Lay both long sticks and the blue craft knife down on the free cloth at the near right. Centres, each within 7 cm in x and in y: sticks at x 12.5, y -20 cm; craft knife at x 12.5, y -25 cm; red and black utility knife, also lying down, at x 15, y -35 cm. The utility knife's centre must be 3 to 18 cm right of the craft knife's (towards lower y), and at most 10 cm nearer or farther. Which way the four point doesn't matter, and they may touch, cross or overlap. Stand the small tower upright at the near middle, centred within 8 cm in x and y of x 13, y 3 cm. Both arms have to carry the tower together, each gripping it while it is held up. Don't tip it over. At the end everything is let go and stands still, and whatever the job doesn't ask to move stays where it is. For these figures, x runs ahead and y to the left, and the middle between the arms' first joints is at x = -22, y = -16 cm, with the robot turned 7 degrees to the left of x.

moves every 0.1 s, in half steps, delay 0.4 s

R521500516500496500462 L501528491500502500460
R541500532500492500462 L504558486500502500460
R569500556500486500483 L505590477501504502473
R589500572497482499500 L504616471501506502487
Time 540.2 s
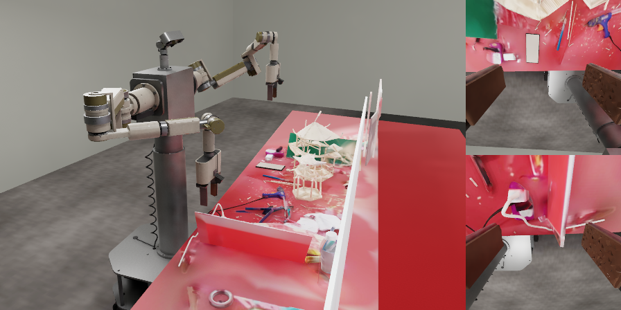C520 R475672597499600500466500406084 L548615778499600499469499405084

R599504582499482498500 L504628469501508502495
R600508583500482500500 L503628467501508502500
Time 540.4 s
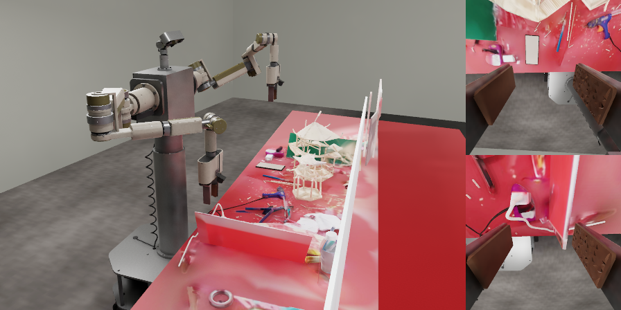C520 R477672598498600500466500406063 L548617777500600499469499405063

R573550567498480501500 L501630468503508503500
R547592549499482498500 L503632467503508503500
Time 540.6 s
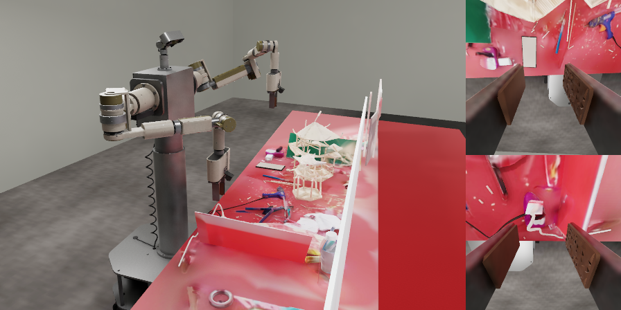C520 R486673605498600500471500404048 L549629773500600499466499406039

R520598531500484500500 L503632467501508502500
R503592514499486503500 L502632470501508502500
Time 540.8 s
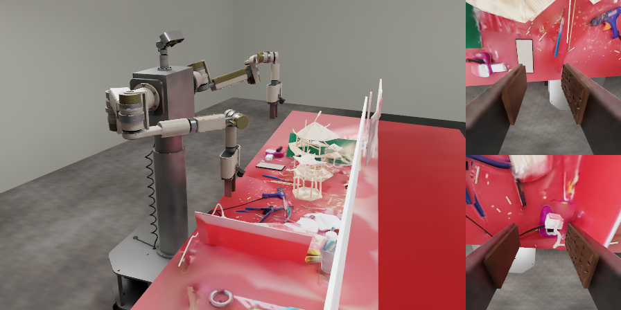C520 R497673613499600501477500403047 L550642769500600499463499407036

R497568510500490500500 L502630470501506502500
R498546507500492500500 L501630468503506501500
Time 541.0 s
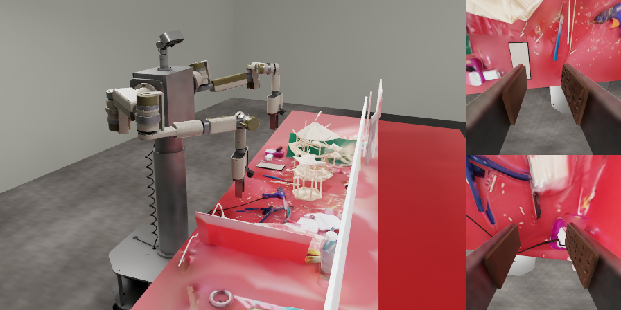C520 R505680620500600500484500401047 L551656765500600499459500409036

R497522503 L501614472503506501500
R496504501 L500600477501506502500
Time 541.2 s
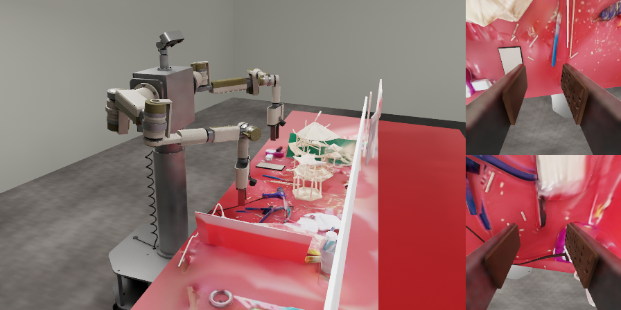C520 R507690622500600500489500401047 L552669761501600499456500410036

L497572486
L497550492501502502500
